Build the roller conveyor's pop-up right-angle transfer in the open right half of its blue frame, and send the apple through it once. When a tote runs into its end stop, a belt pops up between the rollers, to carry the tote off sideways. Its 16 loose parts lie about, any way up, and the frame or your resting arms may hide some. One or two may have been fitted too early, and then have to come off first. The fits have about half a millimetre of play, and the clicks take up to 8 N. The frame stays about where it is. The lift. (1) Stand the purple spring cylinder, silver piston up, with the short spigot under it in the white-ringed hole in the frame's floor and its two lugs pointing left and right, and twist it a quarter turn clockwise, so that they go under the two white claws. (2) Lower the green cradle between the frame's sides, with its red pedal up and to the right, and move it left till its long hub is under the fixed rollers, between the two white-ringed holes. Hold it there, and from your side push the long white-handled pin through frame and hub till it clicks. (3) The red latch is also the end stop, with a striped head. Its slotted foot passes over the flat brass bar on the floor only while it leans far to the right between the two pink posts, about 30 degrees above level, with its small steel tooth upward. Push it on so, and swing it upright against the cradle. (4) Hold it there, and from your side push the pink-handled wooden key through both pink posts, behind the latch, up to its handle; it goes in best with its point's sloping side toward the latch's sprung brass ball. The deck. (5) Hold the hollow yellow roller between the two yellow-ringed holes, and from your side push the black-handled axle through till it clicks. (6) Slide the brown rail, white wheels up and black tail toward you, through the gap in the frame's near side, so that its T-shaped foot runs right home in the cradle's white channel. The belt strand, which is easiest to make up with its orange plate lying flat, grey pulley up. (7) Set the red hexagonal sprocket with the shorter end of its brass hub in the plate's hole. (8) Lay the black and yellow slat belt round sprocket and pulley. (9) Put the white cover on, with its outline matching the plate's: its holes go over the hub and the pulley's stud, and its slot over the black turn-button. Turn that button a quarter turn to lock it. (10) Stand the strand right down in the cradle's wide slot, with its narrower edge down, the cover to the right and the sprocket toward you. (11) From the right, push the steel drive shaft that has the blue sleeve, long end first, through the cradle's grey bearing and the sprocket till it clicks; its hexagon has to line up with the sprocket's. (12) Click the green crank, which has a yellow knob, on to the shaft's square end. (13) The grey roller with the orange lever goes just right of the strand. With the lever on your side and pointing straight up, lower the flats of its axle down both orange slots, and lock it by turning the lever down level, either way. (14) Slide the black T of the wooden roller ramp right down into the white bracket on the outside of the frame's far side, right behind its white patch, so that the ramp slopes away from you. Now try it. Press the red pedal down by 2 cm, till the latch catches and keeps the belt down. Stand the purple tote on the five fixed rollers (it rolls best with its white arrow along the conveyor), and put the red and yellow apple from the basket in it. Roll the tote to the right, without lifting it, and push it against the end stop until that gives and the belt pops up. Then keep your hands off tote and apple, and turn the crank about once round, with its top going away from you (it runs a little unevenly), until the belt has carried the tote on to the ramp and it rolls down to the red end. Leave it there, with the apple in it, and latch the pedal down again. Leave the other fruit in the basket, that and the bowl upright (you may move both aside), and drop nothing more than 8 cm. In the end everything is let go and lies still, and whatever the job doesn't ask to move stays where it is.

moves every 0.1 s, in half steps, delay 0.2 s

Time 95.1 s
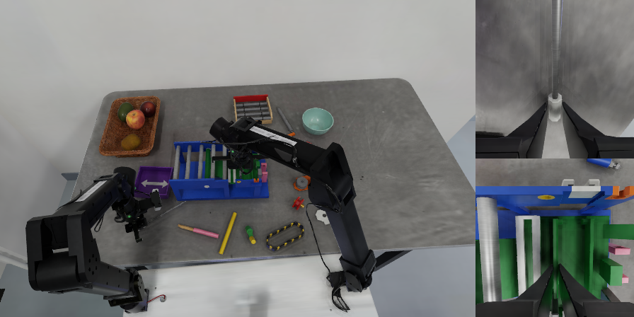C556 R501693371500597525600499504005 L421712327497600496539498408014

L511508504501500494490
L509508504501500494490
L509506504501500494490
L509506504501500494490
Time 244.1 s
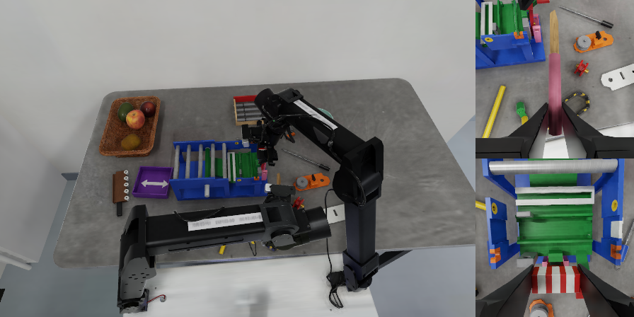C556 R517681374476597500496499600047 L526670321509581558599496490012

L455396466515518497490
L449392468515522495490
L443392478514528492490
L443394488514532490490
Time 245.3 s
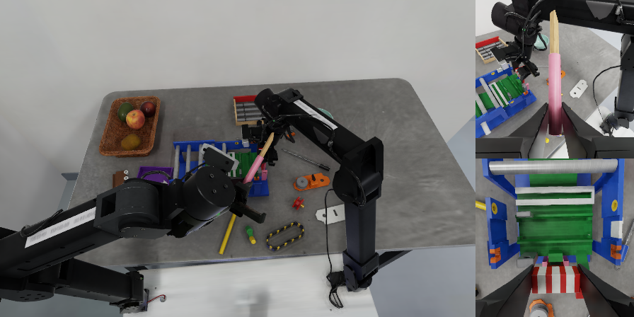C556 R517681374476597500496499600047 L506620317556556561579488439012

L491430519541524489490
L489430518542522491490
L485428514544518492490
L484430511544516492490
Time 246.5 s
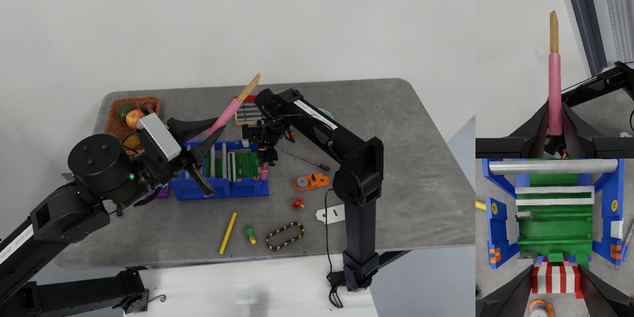C556 R517681374476597500496499600047 L495585327575499566562538431012

L483464493530500501490
L493482493514502499490
L499496494
L499498496
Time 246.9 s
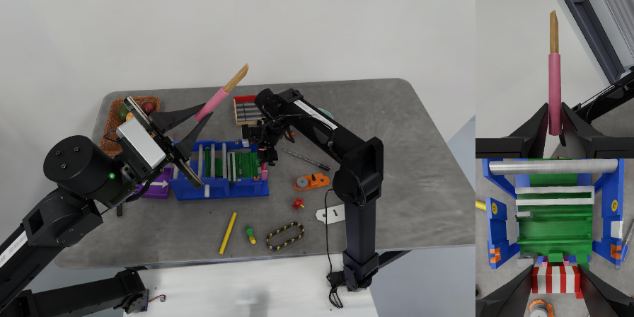C556 R517681374476597500496499600047 L491578327574485565562553442012

L499496496
L499496496
L501496496
hold
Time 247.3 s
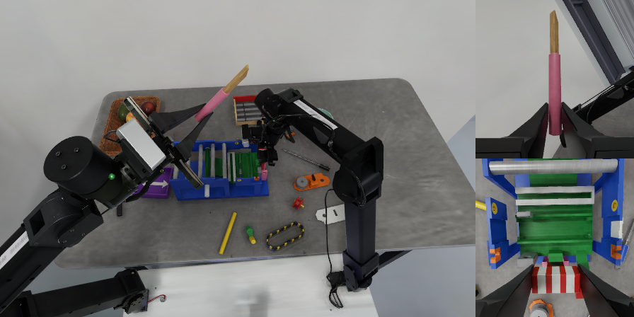C556 R517681374476597500496499600047 L490578326574484565562553442012

hold
L489486496516498501490
L478470496532494504490
L470460495542492505490
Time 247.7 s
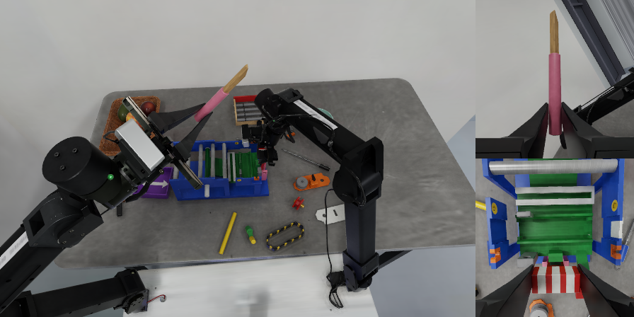C556 R517681374476597500496499600047 L490577326575483564562554443012

L471460493546490506490
L475466493543490508490
L475468493543488510490
L475472493543486510490
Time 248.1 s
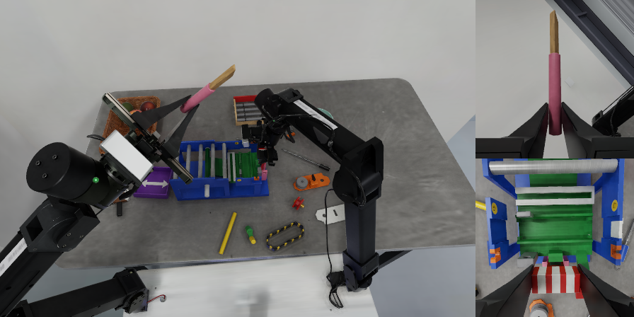C556 R517681374476597500496499600047 L485571325572469562563567461012

L475474491543484510490
L479478494543484512490
L478482496540482513490
L480488496540482513490
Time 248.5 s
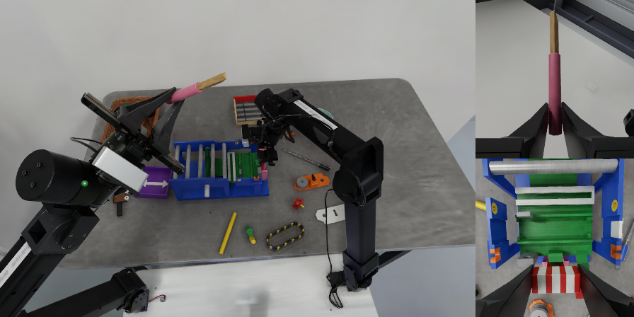C556 R517681374476597500496499600047 L481566324569457558561578486012

L482490497540480513490
L484494499538480513490
L483496503538478515490
L484502509536478517490
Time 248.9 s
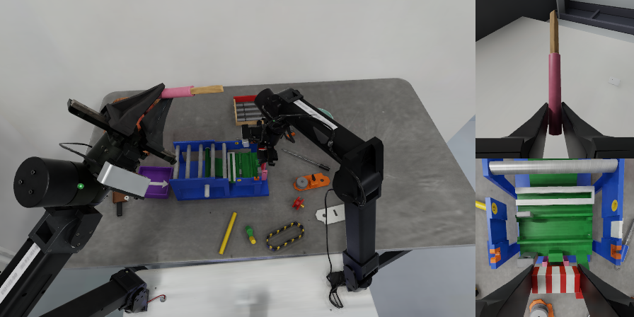C556 R517681374476597500496499600047 L477564324567448554554583513012

L486508512536476517490
L488522524533476518490
L490530535531474520490
L491542549524476523490
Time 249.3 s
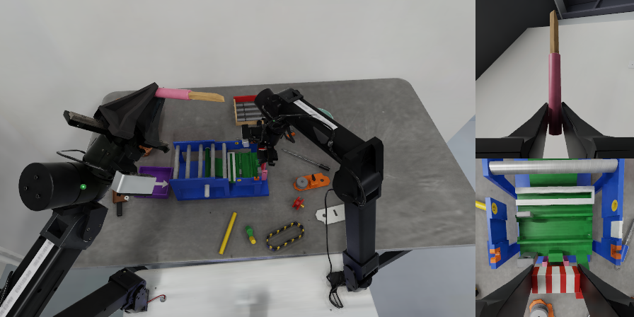C556 R517681374476597500496499600047 L474564325565443550545582536012

L490548555520476522490
L491542547515482517490
L492544545508486514490
L491548549504486511490
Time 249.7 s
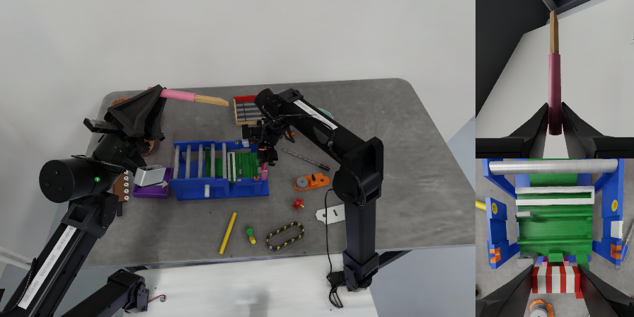C556 R517681374476597500496499600047 L472572334565443551525579556012

L489556559500486512490
L492538543499490508490
L491538539497492508490
L486546542497492508490
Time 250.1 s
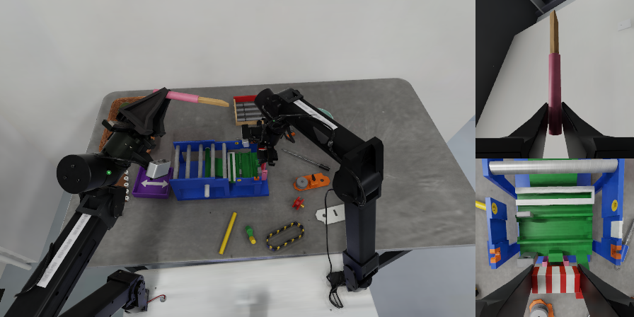C556 R517681374476597500496499600047 L471582343565447555515579560012

L486562556492490509490
L491544539495492505490
L488540534493494503490
L485548540491494504490
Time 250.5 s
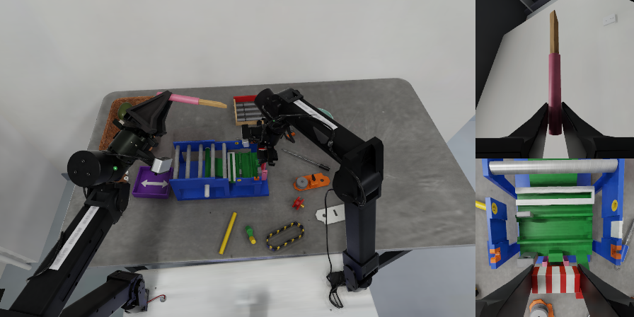C556 R517681374476597500496499600047 L469590351565451559508581558012

L483564552487492504490
L489546537491494503490
L486544532491494503490
L479552535491494504490
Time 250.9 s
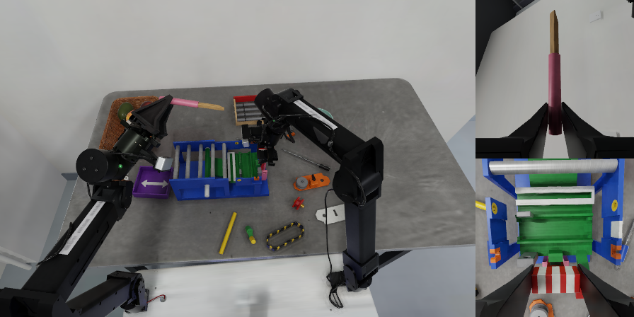C556 R517681374476597500496499600047 L466600358564456563504584554012

L476568544487492504490
L484548532491494503490
L485544526491496503490
L481554529487496502490
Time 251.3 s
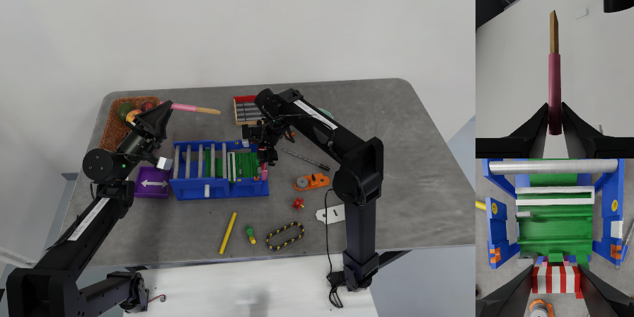C556 R517681374476597500496499600047 L463610364562461568501587549012

L477572538484494501490
L483550527488496500490
L482548521488496500490
L478558522486496499490
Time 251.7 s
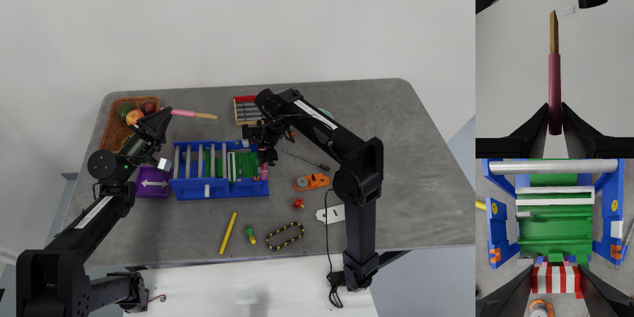C556 R517681374476597500496499600047 L460619369561466572498590544012

L474576530482494499490
L482552521486496498490
L481548517486496498490
L477558516484496497490
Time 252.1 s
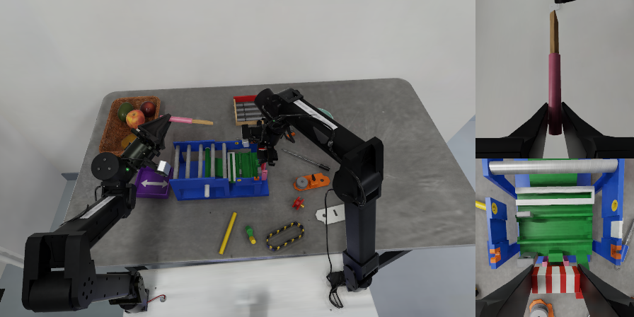C556 R517681374476597500496499600047 L456631373559474576497594535012

L472576519480494496490
L481554515486496498490
L482550511488496498490
L476560508486496498490
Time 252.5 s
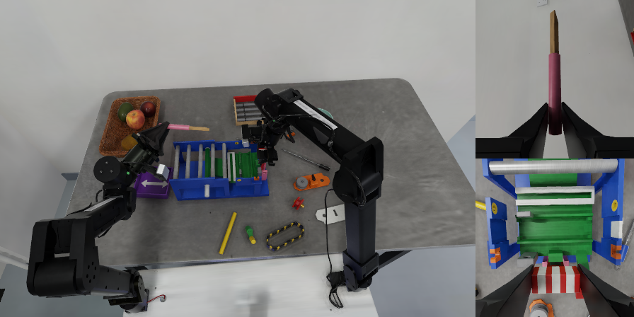C556 R517681374476597500496499600047 L452642376557480580497596526012

L470576509480494496490
L481554507485496495490
L481552503487496496490
L476562500485496495490
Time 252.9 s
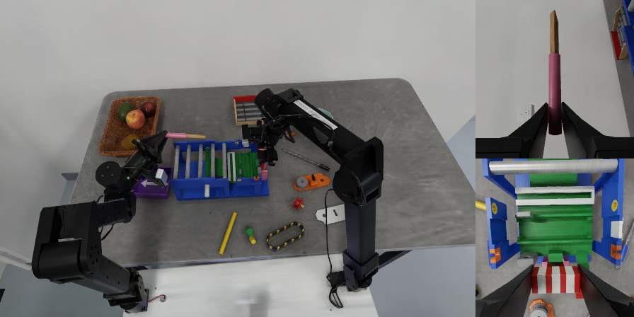C556 R517681374476597500496499600047 L448653377554487583497598518013

L472576499481494494490
L482554499485496495490
L486544498489496496490
L489544496489496496490
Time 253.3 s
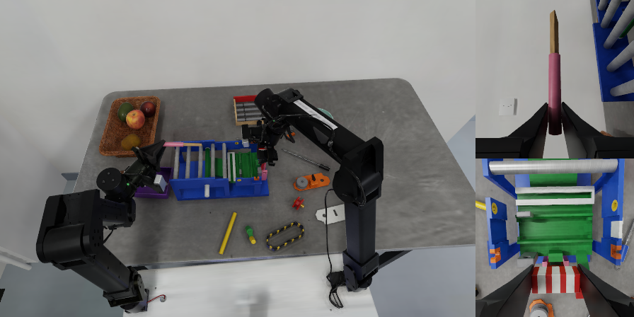C556 R517681374476597500496499600047 L444664377551494586498600508013

L489550496487496496490
L491540496491498496490
L492530497492498497490
L502522498
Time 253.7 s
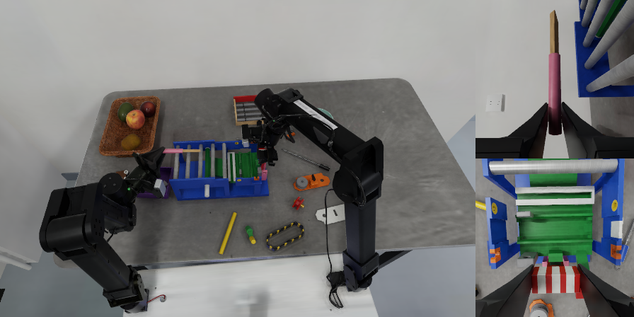C556 R517681374476597500496499600047 L442672376549498587500600502013

L508518501
L512518502
L509516504
L508518503
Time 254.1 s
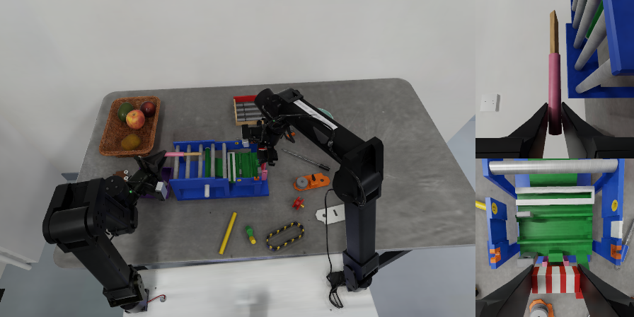C556 R517681374476597500496499600047 L443675376550499587500600501013

L508518501
L506514501
L502508502
L498506502
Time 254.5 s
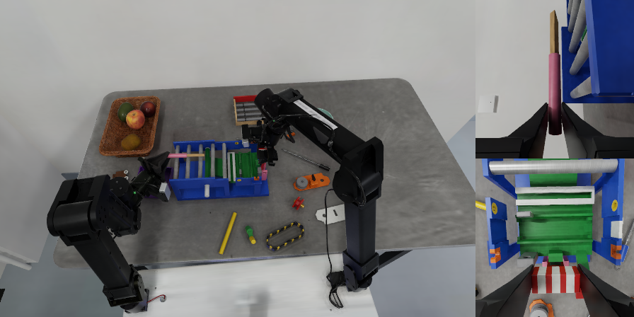C556 R517681374476597500496499600047 L445677376550499587501600501013

L498506502
L498506502
L498508502
L498506502
L500504500
hold
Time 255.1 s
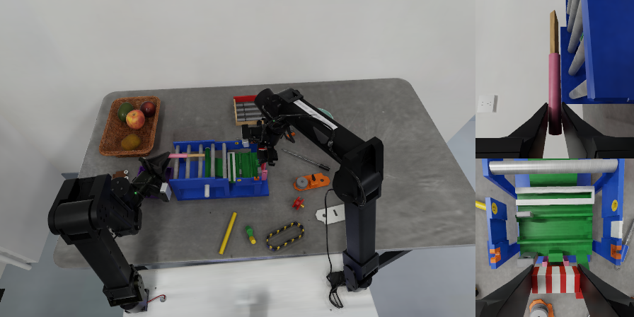C556 R517681374476597500496499600047 L445678376549499587501600500013

hold
L501506504
L501508506
L502506511
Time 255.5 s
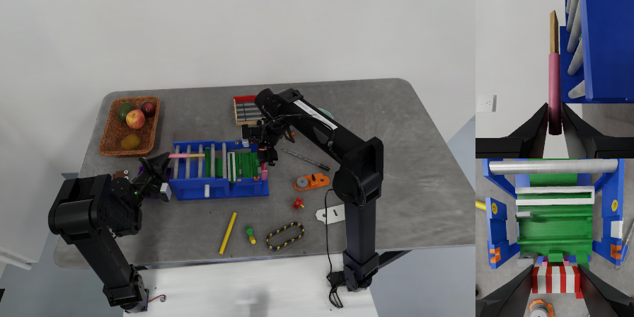C556 R517681374476597500496499600047 L445678376549500587501600500013

L502502511502498502490
L502502511
L500504510
L501506508
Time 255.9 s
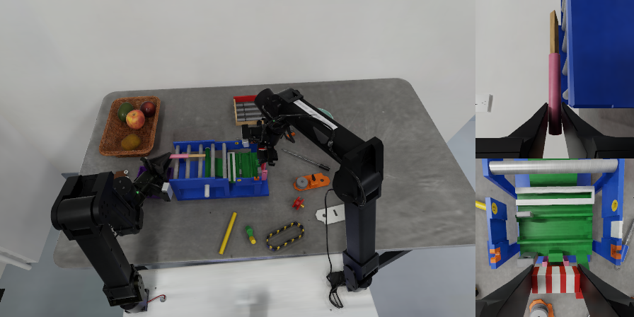C556 R517681374476597500496499600047 L445680377548501588501600498013

L501504504
L502500502
L499502504
hold
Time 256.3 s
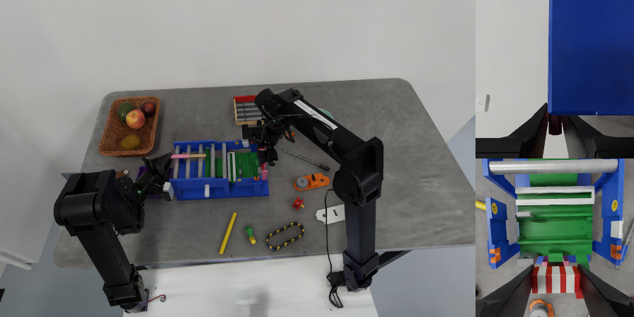C556 R517681374476597500496499600047 L445682378548501588501600498013

hold
hold
hold
hold
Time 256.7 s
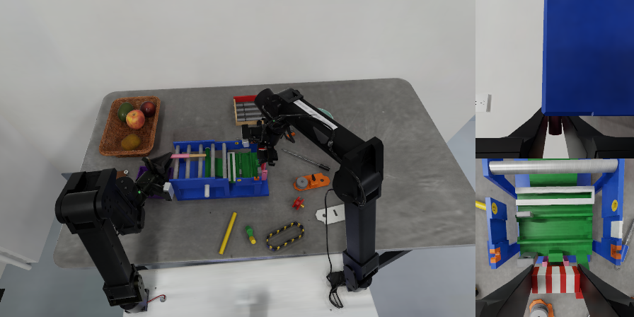C556 R517681374476597500496499600047 L445682379548500588501600499013

hold
hold
L500502500500500500519
L500500500500500500519
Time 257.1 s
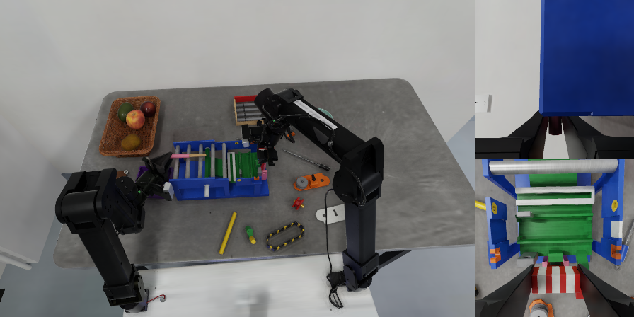C556 R517681374476597500496499600047 L445682379548500588500600500013

L500500498500500500515
L500496500
L500496500
L500496500
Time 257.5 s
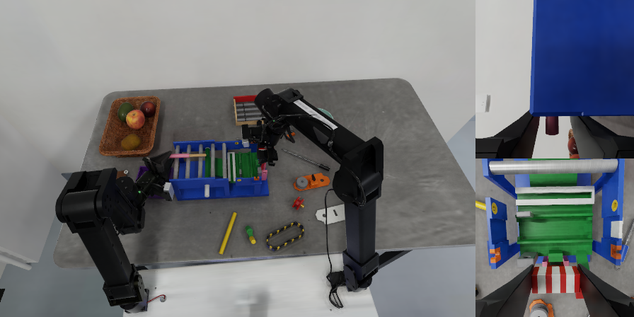C556 R517681374476597500496499600047 L445682379548501588500600499030

L500496500
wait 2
L498500498486500499500
L496502497472500499500
L496512497462502497500
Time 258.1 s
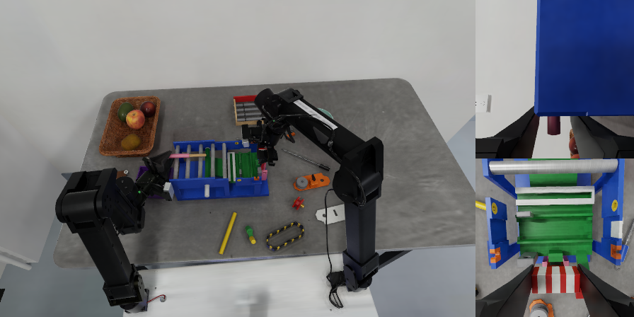C556 R517681374476597500496499600047 L445682379548501588500600499030

L498520498456504498500
L500520498456506498500
L503518496456508496500
L503518494456508494500
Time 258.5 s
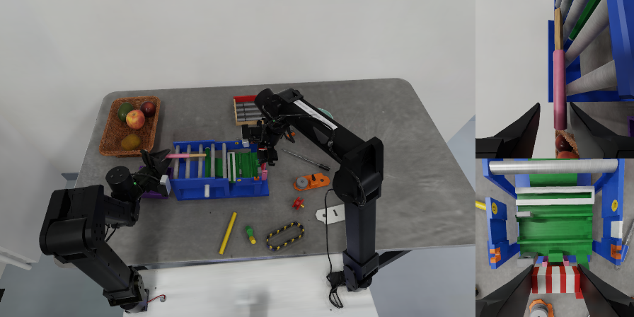C556 R517681374476597500496499600047 L444681379548516587501598482030

L503514492458508495500
L503512492458506495500
L505512493458506495500
L505510493458506495500
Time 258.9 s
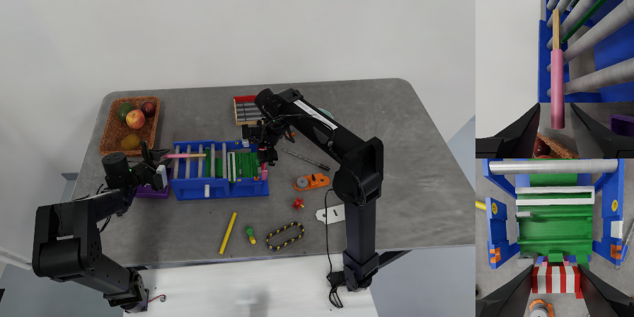C556 R517681374476597500496499600047 L444682379551537577502590456030

L504508491458508495500
L504508489459508493500
L504506489459506493500
L506504489459506493500
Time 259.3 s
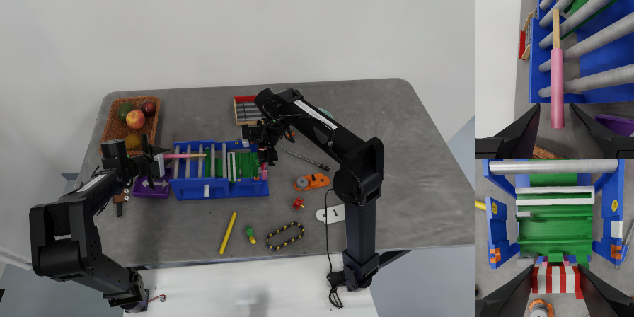C556 R517681374476597500496499600047 L444683379554554565502576435030

L506504489459506491500
L506504487459506491500
L506504487459506491500
L506500487459506491500
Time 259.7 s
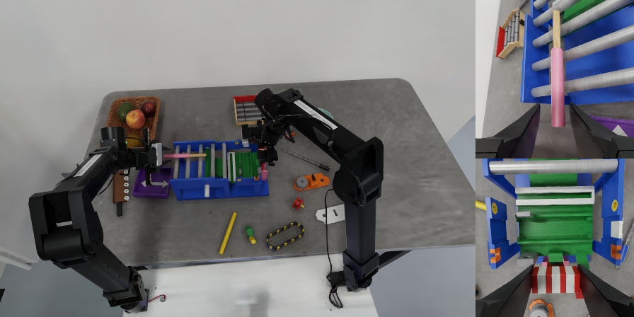C556 R517681374476597500496499600047 L444684378556566549503558419030

L506500487459504489500
L506500487459504489500
L506500487459504489500
L507498485459502489500
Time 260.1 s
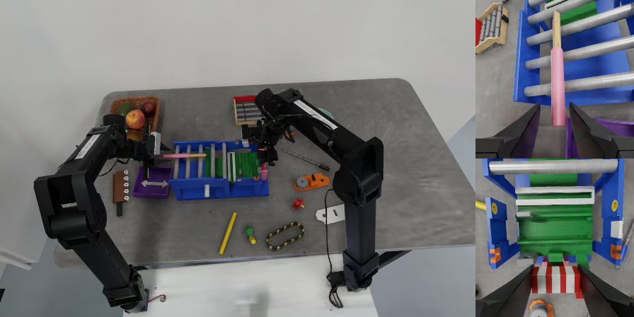C556 R517681374476597500496499600047 L444685378559574531503537407030

L507496485459502489500
L508496487459502489500
L508496487457500488500
L509496485472500489500
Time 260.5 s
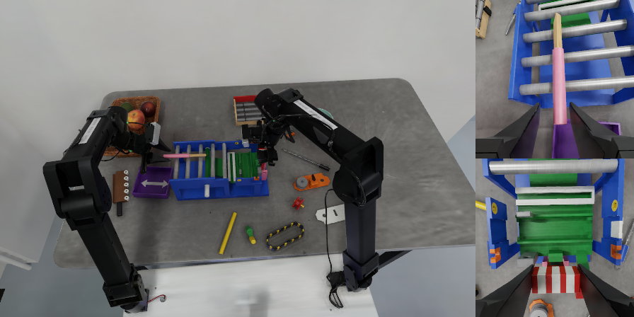C556 R517681374476597500496499600047 L443685377562577513503514401030

L509496485485500491500
L508492491495500493500
L507492495497500495500
L507492497
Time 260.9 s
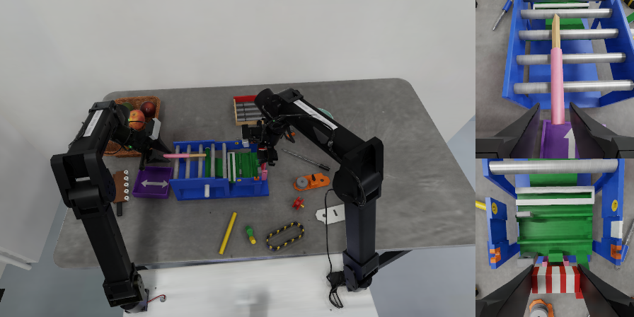C556 R517681374476597500496499600047 L444685376564577502503500400030

L507494497497500495500
L505496497
L503498496
hold
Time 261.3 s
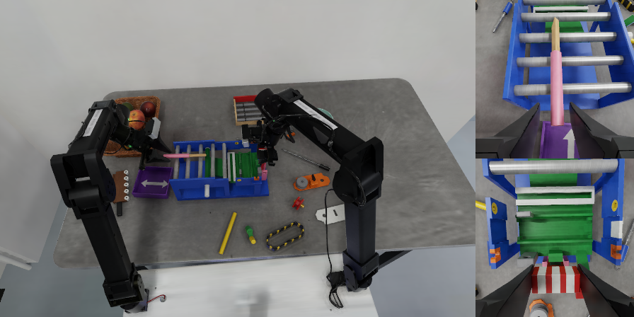C556 R517681374476597500496499600047 L444684376565576502503499400030

hold
hold
L500500500500500500470
L500500500500500500470
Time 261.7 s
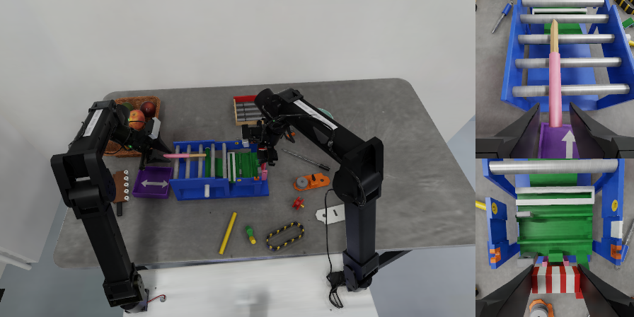C556 R517681374476597500496499600047 L444684375566575501503499400030

L500500500500500500484
L500500500500500500489
L500500500500500500489
L500500500500500500489
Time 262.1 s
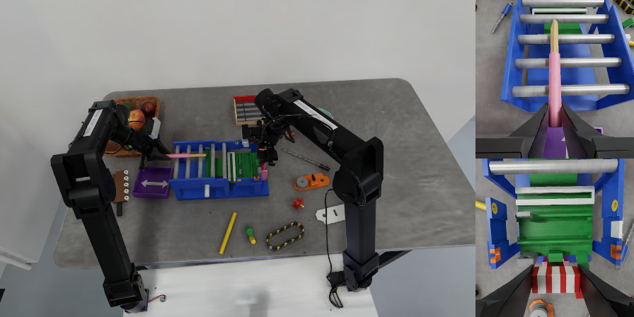C556 R517681374476597500496499600047 L444684375566575501503499400012

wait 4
L500498502506500499490
L500498502512500500490
L500496502524500500490
L499496504535500500490
L499496508542500502490
L498496512544500502490
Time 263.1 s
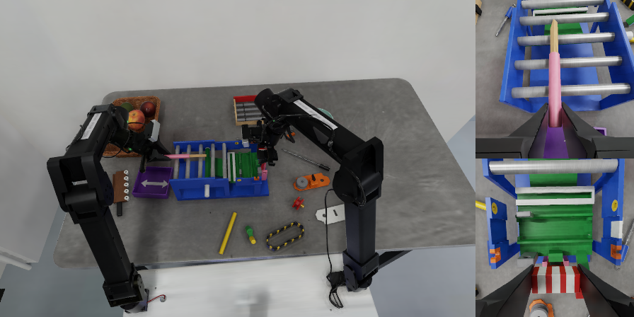C556 R517681374476597500496499600047 L445684375566575508504507400012

L498496512544500502490
L498496512544500502490
L498496512544500502490
L498494514546500502490
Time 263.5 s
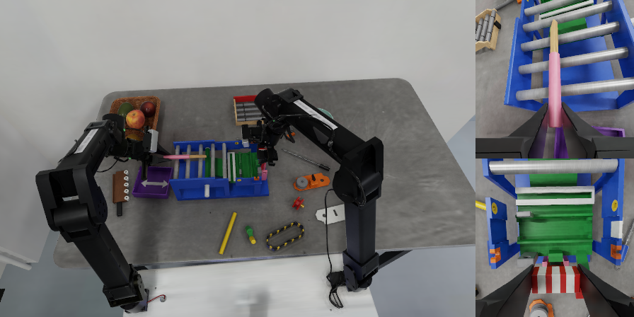C556 R517681374476597500496499600047 L445684375566571526503532405012

L498496514546500504490
L496496513546500504490
L496498511540500503490
L494498511536498504490
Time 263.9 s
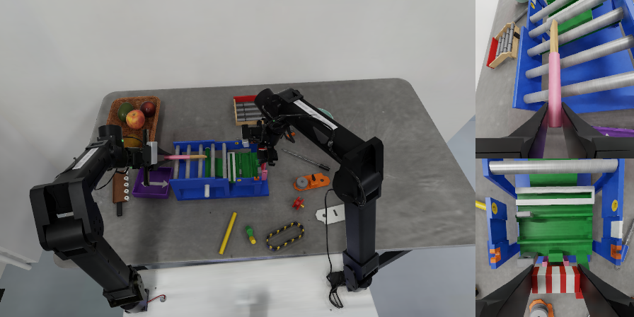C556 R517681374476597500496499600047 L445684376566562543503555417012

L494498509522498504490
L492498509509496504490
L493500507
L495502505
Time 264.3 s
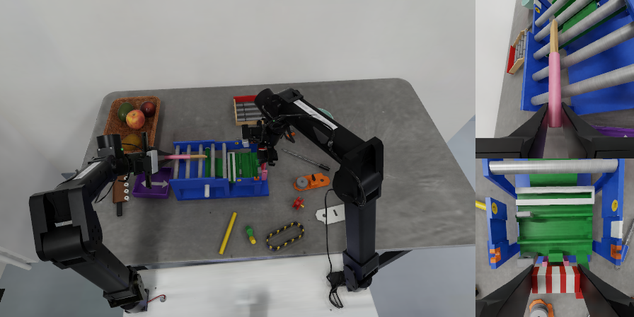C556 R517681374476597500496499600047 L445684377566553553502569428012

L495502503
L493500503
L496500501
hold
